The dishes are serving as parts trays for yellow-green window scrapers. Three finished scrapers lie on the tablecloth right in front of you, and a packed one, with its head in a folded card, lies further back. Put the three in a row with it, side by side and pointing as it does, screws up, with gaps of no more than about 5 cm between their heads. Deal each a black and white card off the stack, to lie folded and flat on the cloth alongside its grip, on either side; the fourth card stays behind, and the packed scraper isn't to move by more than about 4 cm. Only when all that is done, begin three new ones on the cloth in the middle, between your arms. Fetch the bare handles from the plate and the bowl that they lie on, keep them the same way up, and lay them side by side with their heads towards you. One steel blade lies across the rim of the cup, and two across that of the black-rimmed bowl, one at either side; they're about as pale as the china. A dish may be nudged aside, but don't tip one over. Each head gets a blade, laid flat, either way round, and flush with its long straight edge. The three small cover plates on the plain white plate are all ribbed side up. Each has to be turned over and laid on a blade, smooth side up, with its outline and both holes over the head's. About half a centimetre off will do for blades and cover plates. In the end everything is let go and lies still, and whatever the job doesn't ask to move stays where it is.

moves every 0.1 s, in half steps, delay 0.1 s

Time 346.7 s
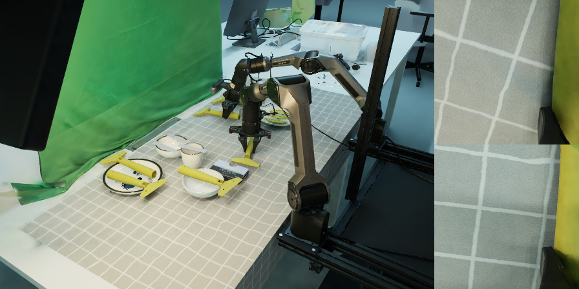C531 R507681615472595512540500592027 L528683546503599511596500473024

R500496508
R500496508
R500496508
R500498508
R500496508
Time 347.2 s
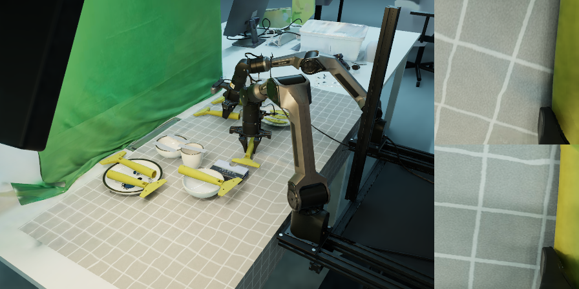C531 R507681615472595512540500592027 L529683546505599511596499472024

R500496508
R500496508
R500496508
R500496508
R500496508
R500496508
R500496508
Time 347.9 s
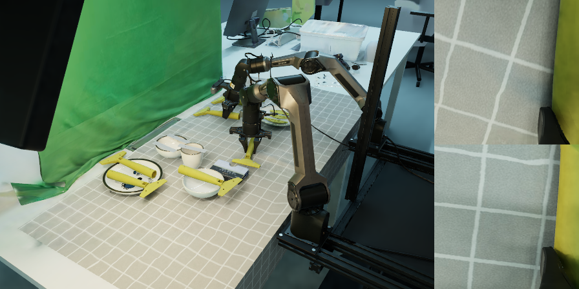C531 R507681616472595512540500592027 L529683546505599511596498473024

R500498506
R500498502
R498496502
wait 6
R500498502500502502522 L500500500500500500525
R500498502500502502522 L500500500500500500525
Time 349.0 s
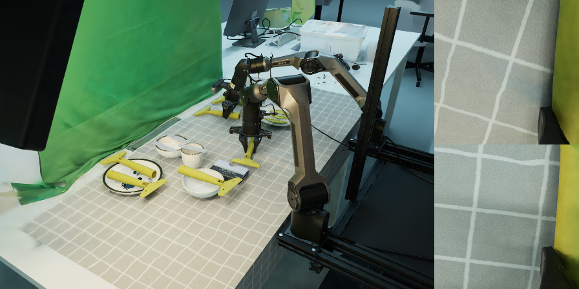C531 R507681616472595513540499591034 L529683546505599511596499473032

R500498502500500502514 L500500500500500500516
hold
hold
hold
hold
hold
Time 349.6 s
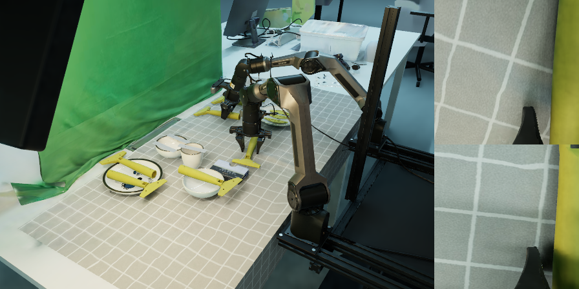C531 R506681616472595513541499591048 L529683546505599512596499473047

hold
R500478500 L500482500
R500458498 L500462500
R504440492500488500500 L498448492502486500500
R506430486500476502500 L496440484504474500500
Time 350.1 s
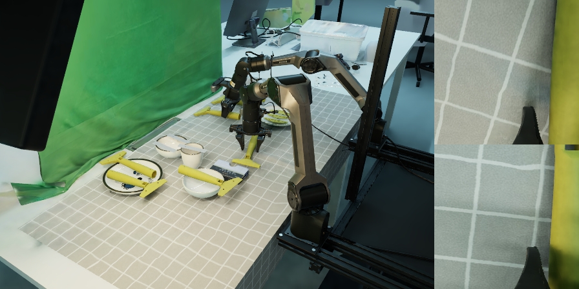C531 R507677616471595514540499592048 L529679546504599513596499473047

R509440470500464500500 L491448472502462498500
R513456458498456500500 L487462458498456496500
R517472446496452496500 L485478446496454494500
R523486437496450494500 L485484442494452494500
R524494431496450494500 L485486440494452496500
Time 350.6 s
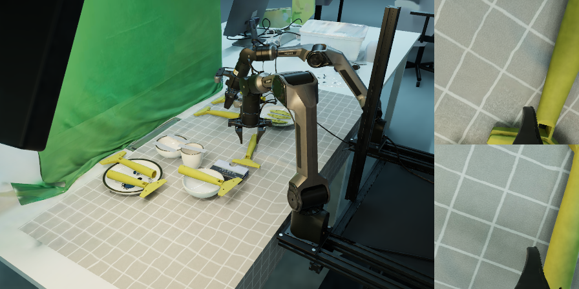C531 R509666609467594504510499600048 L526670539502598517600497506047

R524496427496448494500 L483488440494452496500
R524496423494448496500 L483490438494454496500
R524498419494448496500 L483490438494454496500
R526500419494448496500 L483492438494454496500
R526502419494448496500 L483492438494452496500
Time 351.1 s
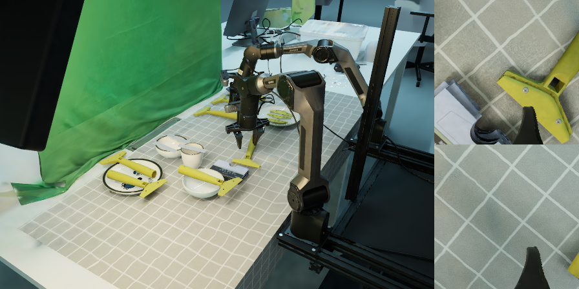C531 R513665596469595491475501597048 L523667528500599517592494538047

R528504419492448498500 L483494438494452496500
R528504417492448498500 L483496438494454496500
R528504417492448500500 L483496438496454496500
R528504415492448502500 L483496438496454496500
R530504417490448502500 L485496440496454496500
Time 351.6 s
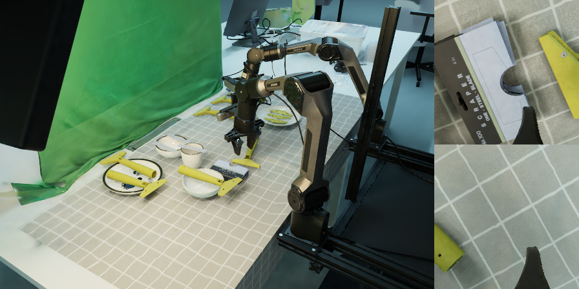C531 R518665583472594479446503584048 L520666518497599516577492564047

R530502417490448502500 L485496440496454496500
R528502417490450504500 L485496442496456496500
R530502417490450506500 L487498444496458496500
R530502417490450506500 L491500462496472498500
R530502419490450506500 L497502476496486498500
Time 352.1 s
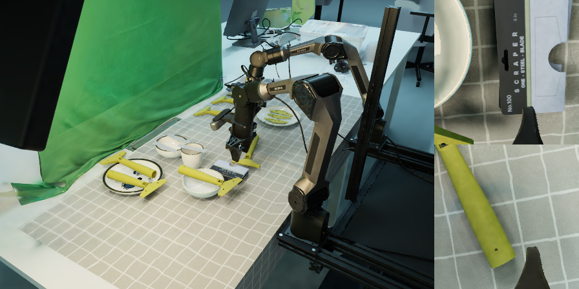C531 R523666568477591465419502559048 L516664509495599516554489584047

R521500440492464504500 L500502488496494500500
R521500446490468504500 L500502490
R523500447490470502500 L500502490
R523500449490470502500 L502502490
R519500456492476502500 L502502490
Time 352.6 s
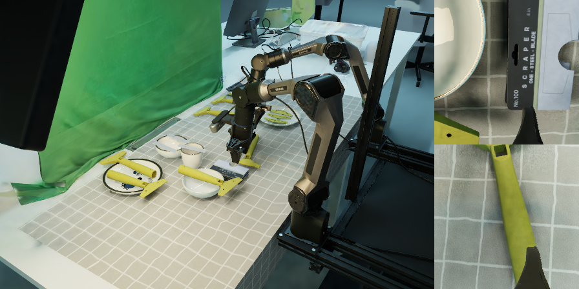C531 R526666559480588458409500542048 L516664508495599516552489584047

R519500460492480500500 L502502492
R517500464494482500500 L500502492
R515500466494484500500 L500502492
R515500466494484500500 L502502492
R515500468492484500500 L502502492
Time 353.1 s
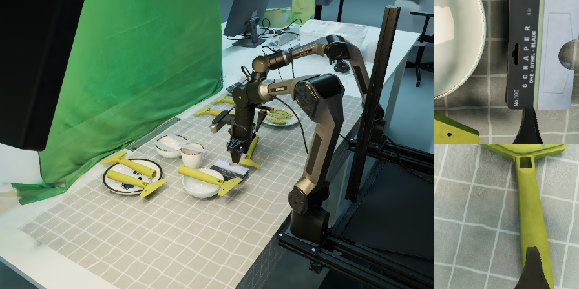C531 R527666555482587455406498533048 L516664508495599516552489585047

R515500468492484500500 L500502492
R513498474494488498500 L500502492
R513498478494492496500 L502502492
R512498482496494496500 L502502492
R512500484496496496500 L500502492
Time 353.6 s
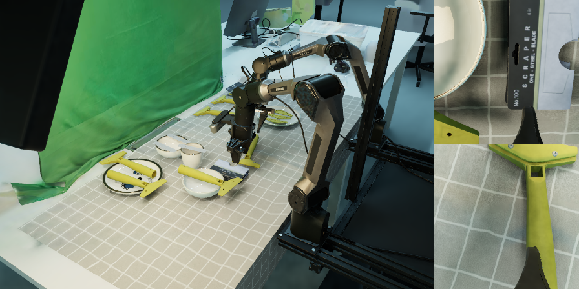C531 R528666553483587453404497529048 L516664508495599516552489585047

R512500484496496496500 L500502492
R510500484496496496500 L502502492
R510500484496496496500 L500502492
R510500486496496496500 L500502492
R508500486496496496500 L502502492
R508500486496496496500 L502502492
R508500486496496496500 L502502492
R508500486496496496500 L500502492
R508500486496496496500 L500502492
R508500488496496496500 L500502494
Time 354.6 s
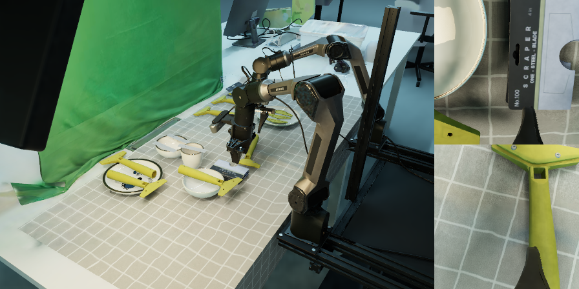C531 R529666552484586452404498528048 L516664508495599515552490585047

R506500492 L502500494
R502500496 L502500494
L500500496
hold
hold
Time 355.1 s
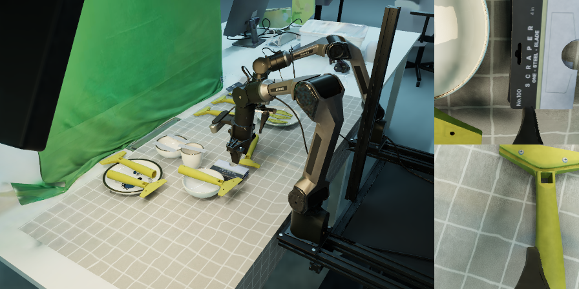C531 R529665551485586451404499527048 L516664507494599515552490585047

R500520498498500500505 L496518502498500500537
R500538498498500498505 L492536506498500500537
R498552500 L492550506496498498523
R498556502 L490554510498498500505
R496550502 L490548510
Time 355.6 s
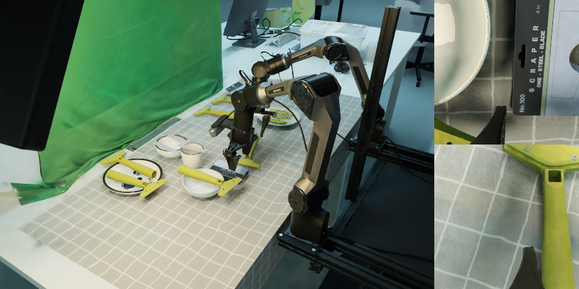C531 R530672551487586450403501525052 L516671508495599513551491585084

R496540502 L492538508
R498534502 L494532506
R498528502 L496528504
R498528502 L496526504
R498526502 L496524502
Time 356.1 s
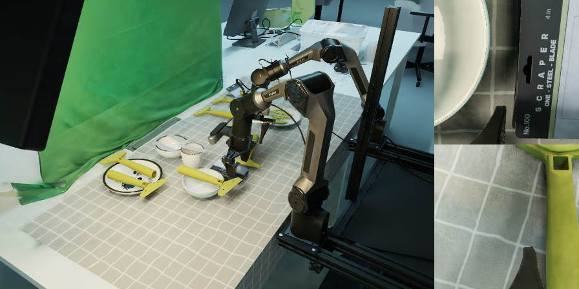C531 R529677551487585450403500526052 L515676508495599513551492586084

R500526502 L498524502
R500526502 L498524502
R500522502 L498520504
R500516502 L498514504
R500512502 L498510502
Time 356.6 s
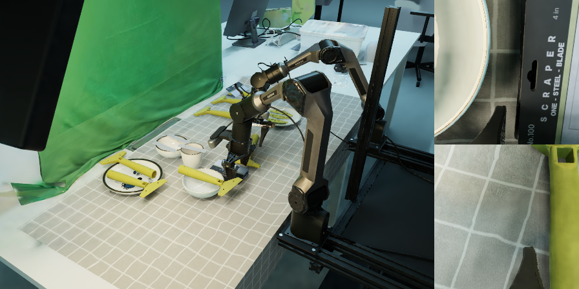C531 R529679551487585450403500526052 L515678508495599513551492586084

R500510502 L498508502
R500510502 L500508502
R500508502 L500508502
R500506502 L500508502
L498508502
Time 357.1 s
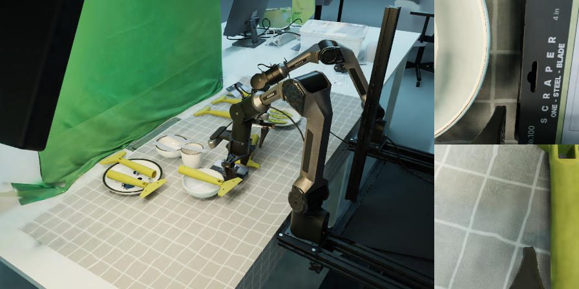C531 R529680551486586450404500526052 L515678508495599513551492586084

L498508502
L500506502
L500506500
L500504500
L500504502
L500504502
L500504502
L500504502
L498504502
L500504502
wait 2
L500504502500500500474
L500502502500500500474
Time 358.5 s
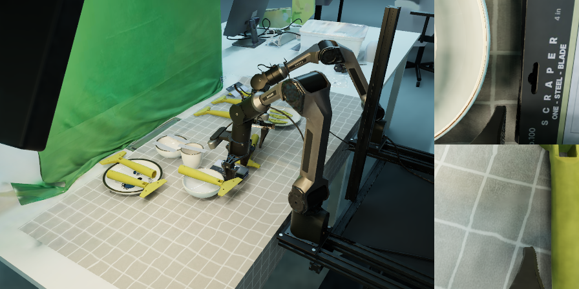C531 R529680551486586450404500526052 L515679508495599513551492586073

L500502500500500500486
L500502500500500500495
L500502500500500500495
L500502500500500500495
L500502500500500500505
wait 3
R500500500500500500463
R500500500500500500463
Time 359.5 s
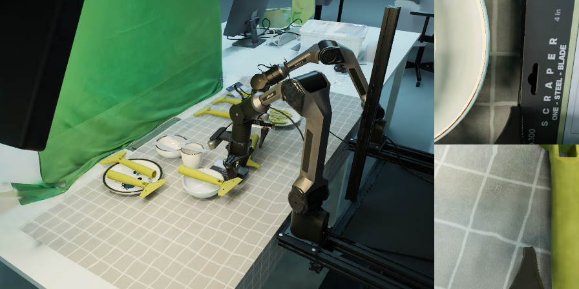C531 R529680551486586450404500526038 L515679508495599513551492586064

R500498500500500500478
R500498500500500500489
R500500500500500500489
R500500500500502500489
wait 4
R500480500502504498490
R500462502504508498490
R490452510508522496490 L500482500502500500500
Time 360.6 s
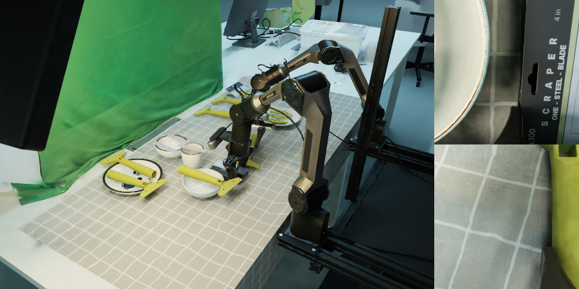C531 R529680551486586451404501529027 L515679508495599513551492586064

R480446518514532496490 L500462502504498502500
R471452523514538496490 L524448509506500504500
R463458527514538498490 L544436521510500508500
R465466525510530500490 L549444523510500506500
R465470527510530502490 L557464525506504504500
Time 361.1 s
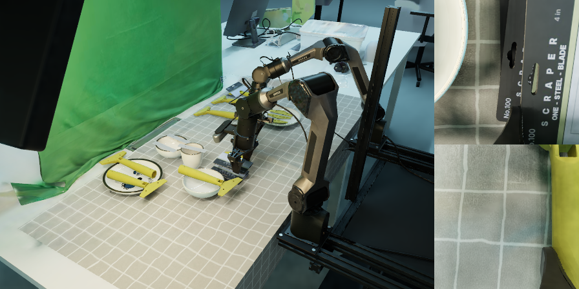C531 R526674555481591462414504551027 L520672511492598518551489585064

R463472527510530502490 L567480524500510500500
R461474527510530502490 L575488528498514498500
R459476529508532504490 L573490536498512498500
R459482531508532504490 L567490548498510500500
R459486531508532504490 L561492555498508500500
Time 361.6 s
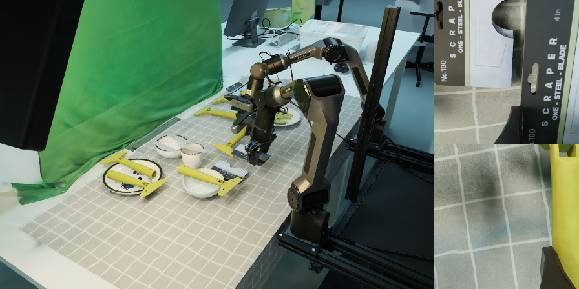C531 R519671560475593472428502570027 L536671520495598517559489580064

R457484531506532504490 L547492565
R457484531506532506490 L538492573500500500500
R457484531506532506490 L532490577
R455484533506534506490 L528500579500492502500
R453484535506534508490 L524510579498488502500
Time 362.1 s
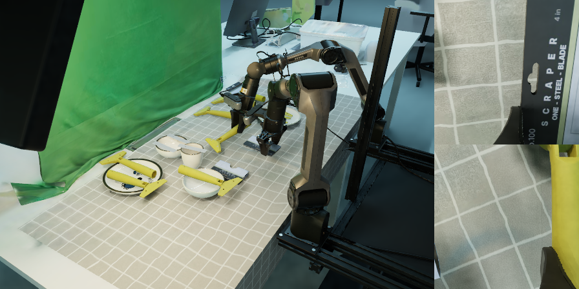C531 R514671565471594480444500583027 L544671534495598518560489580064

R457482533506532508490 L518516574498486502500
R451482537506538510490 L511530554492484500500
R445482541506542510490 L509544538488482500500
R441484545504546512490 L504544520488486500500
R441484545504548514490 L500536508490490502500
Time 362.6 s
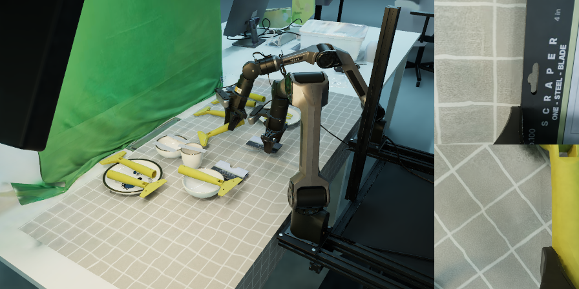C531 R506671572466594492469497595027 L547680545493599511551494586064

R443484545502548516490 L498522504496496502500
R443484545502550518490 L498512506
R443486543500548518490 L498502506
R443486543500548518490 L498498506
R447490539500548520490 L498498504
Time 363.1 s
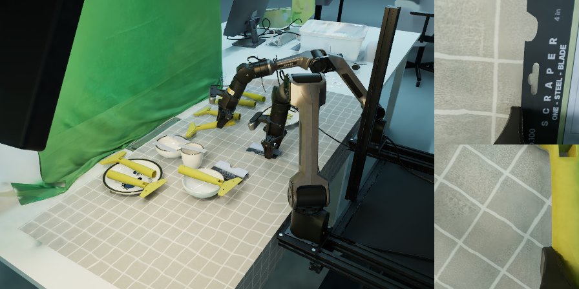C531 R497673581459591505503496600027 L547684544492599508549496587064

R449492539500548520490 L498498504
R455496535498546520490 L498498504
R459498529498540518490 L498498504
R467496523500532516490 L498498504
R474494515502522514490 L498498504
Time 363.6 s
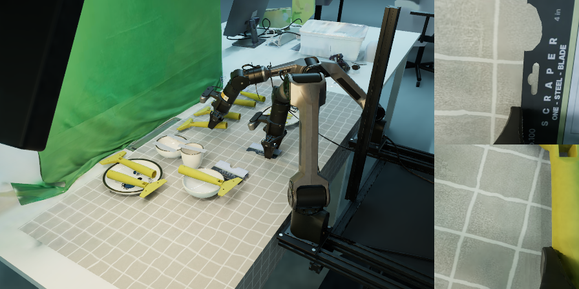C531 R491678587457589517534498594027 L547684544492599508549496587064

R478494510502514512490 L498498504
R480492508502510510490
R482494506502508510490 L500496502
R486492506504504508490
R488498506504502506490
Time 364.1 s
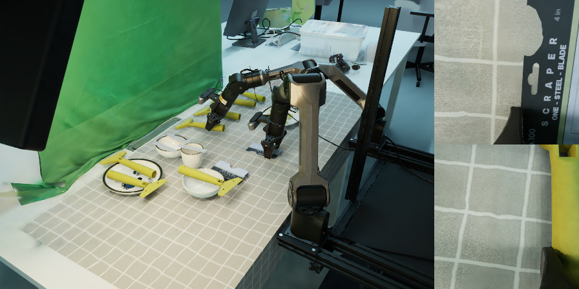C531 R489679588455587520542500591027 L547684544492599508549497587064

R490502506504500504490
R492502506
R494502506
R496502506
R496500506
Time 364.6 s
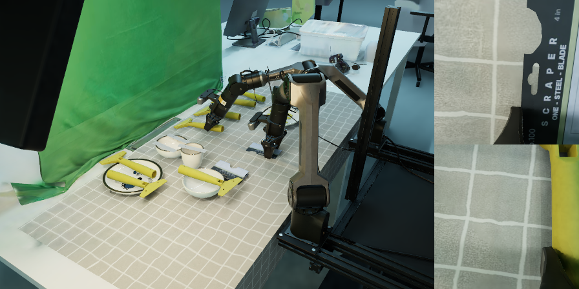C531 R488680588454586521542501591027 L547684544492599508549497587064

R496500506
R496500506
R496500504
R498500504
R498500506
R496500506
R498500504
R498500506
R498500506
R496500506
R498500506
R498500506
R498500504
R498500506
R498500506504500502540 L500500500500500500514
R498500504504500500540 L500500500500500500509
R496498506504500502534
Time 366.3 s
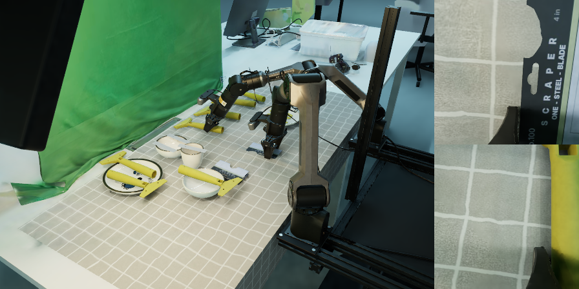C531 R489681588454587521542501591058 L547684545492599509549496587074

R494492506504500502514
R494490504
R494490504
R494488504
R492488504
